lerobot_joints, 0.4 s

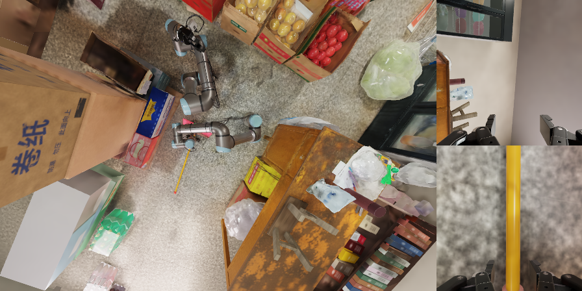R joints 224 -39 58 -288 91 -65, -507 44 32, 4 1 -100, -34 94 -1, 48. L joints 141 -123 129 -145 -241 -243, 29 338 705, -5 -81 59, -4 59 81, 60. Camera -206 97 1644, -13 -18 -97, 64 -77 6
{"right_j1.pos": 224.3, "right_j2.pos": -38.8, "right_j3.pos": 58.2, "right_j4.pos": -288.2, "right_j5.pos": 91.5, "right_j6.pos": -65.5, "right_grip.pos": 55, "left_j1.pos": 140.5, "left_j2.pos": -122.7, "left_j3.pos": 129.3, "left_j4.pos": -144.8, "left_j5.pos": -241.1, "left_j6.pos": -242.7, "left_grip.pos": 68}

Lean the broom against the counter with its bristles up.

{"right_j1.pos": 224.3, "right_j2.pos": -38.6, "right_j3.pos": 58.5, "right_j4.pos": -288.8, "right_j5.pos": 91.5, "right_j6.pos": -65.3, "right_grip.pos": 55, "left_j1.pos": 140.5, "left_j2.pos": -122.7, "left_j3.pos": 129.3, "left_j4.pos": -144.8, "left_j5.pos": -241.1, "left_j6.pos": -242.7, "left_grip.pos": 69}
